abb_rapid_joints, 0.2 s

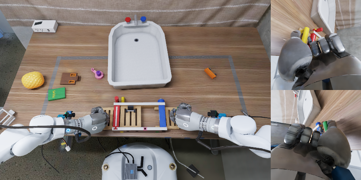R joints -66 -88 -18 -126 -105 14 -19, 444 -188 82, 84 0 -54, 0 -100 0, 34, tips -51 -140 234, -47 -182 234, -20 -142 134, 1 -143 131, 21 -149 123. L joints 38 88 49 -127 109 -14 22, 438 184 66, 84 0 -54, -1 -100 -3, 34, tips -67 144 219, -66 187 220, -32 149 122, -11 150 120, 9 156 112. Camera 158 9 845, 46 1 -89, -1 -100 -1
T_ROB_R: MoveAbsJ [-66.5,-88.2,-18.2,-126.4,-105.1,13.8,-18.7], vmax, fine, tool0;
T_ROB_R: g_MoveTo 34.0;
T_ROB_R: Set_thumb [-51.0,-139.7,234.0];
T_ROB_R: Set_index [-47.4,-181.7,234.0];
T_ROB_R: Set_middle [-19.9,-142.2,134.3];
T_ROB_R: Set_ring [1.1,-143.1,130.9];
T_ROB_R: Set_little [20.8,-148.5,123.4];
T_ROB_L: MoveAbsJ [37.7,88.1,48.7,-127.2,109.3,-14.3,21.8], vmax, fine, tool0;
T_ROB_L: g_MoveTo 34.0;
T_ROB_L: Set_thumb [-67.2,143.6,219.5];
T_ROB_L: Set_index [-65.9,187.2,220.1];
T_ROB_L: Set_middle [-31.7,149.1,122.3];
T_ROB_L: Set_ring [-10.6,150.5,119.6];
T_ROB_L: Set_little [9.0,156.4,112.4];

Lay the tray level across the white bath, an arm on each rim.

T_ROB_R: MoveAbsJ [-80.7,-88.4,-10.9,-126.6,-111.1,4.5,-15.8], vmax, fine, tool0;
T_ROB_R: g_MoveTo 35.7;
T_ROB_R: Set_thumb [-50.9,-140.1,233.9];
T_ROB_R: Set_index [-47.3,-181.2,233.9];
T_ROB_R: Set_middle [-19.9,-142.2,134.2];
T_ROB_L: MoveAbsJ [54.6,88.4,35.8,-127.2,113.8,-7.2,20.2], vmax, fine, tool0;
T_ROB_L: g_MoveTo 36.3;
T_ROB_L: Set_thumb [-67.1,144.0,219.4];
T_ROB_L: Set_index [-65.7,186.6,220.0];
